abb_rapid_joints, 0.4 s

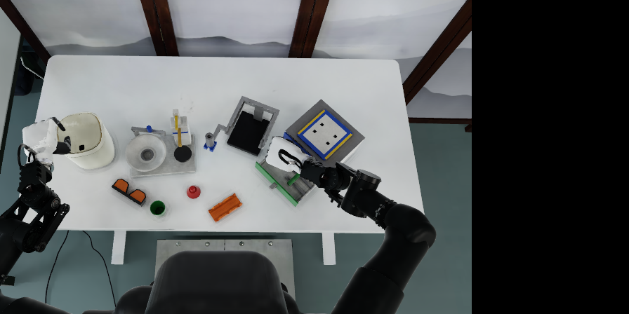R joints 73 -33 -20 70 -128 -16 5, 472 -189 63, 0 0 -100, 42 91 0, 8, tips -54 130 174, -62 165 192, -61 125 142, -81 131 131, -100 135 121. L joints -28 54 -52 -91 95 3 37, 505 414 186, 55 -33 -77, 82 40 41, 15, tips 44 113 194, 51 159 205, 49 121 147, 71 121 140, 92 120 134. Camera 59 -41 1165, 36 -1 -93, 0 -100 1
T_ROB_R: MoveAbsJ [72.7,-32.7,-20.2,69.9,-127.5,-15.6,4.8], vmax, fine, tool0;
T_ROB_R: g_MoveTo 7.5;
T_ROB_R: Set_thumb [-54.2,130.4,174.1];
T_ROB_R: Set_index [-62.4,165.4,192.3];
T_ROB_R: Set_middle [-60.5,125.3,141.7];
T_ROB_R: Set_ring [-80.6,130.7,131.3];
T_ROB_R: Set_little [-100.4,135.3,121.4];
T_ROB_L: MoveAbsJ [-27.5,54.4,-51.9,-90.6,95.3,2.9,36.6], vmax, fine, tool0;
T_ROB_L: g_MoveTo 14.9;
T_ROB_L: Set_thumb [44.1,113.4,193.7];
T_ROB_L: Set_index [50.9,159.1,205.1];
T_ROB_L: Set_middle [48.6,120.5,146.9];
T_ROB_L: Set_ring [70.6,121.0,139.8];
T_ROB_L: Set_little [92.1,120.3,134.1];

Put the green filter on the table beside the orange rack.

T_ROB_R: MoveAbsJ [75.8,-35.6,-19.7,73.5,-126.5,-13.5,6.1], vmax, fine, tool0;
T_ROB_R: g_MoveTo 0.0;
T_ROB_R: Set_thumb [-54.3,129.9,174.3];
T_ROB_L: g_MoveTo 13.6;
T_ROB_L: Set_thumb [44.1,113.1,193.7];
T_ROB_L: Set_index [50.9,159.2,205.2];
